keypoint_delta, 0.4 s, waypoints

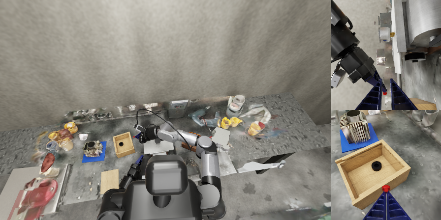R -235 1031 566, -83 54 16, 20 1 98, 4. L -173 1043 419, 44 1 90, -3 100 0, 15. Camera 1155, -1 78 62, 100 1 0

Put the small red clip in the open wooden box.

R454518500502497520503496511 L500500500500505500500496500
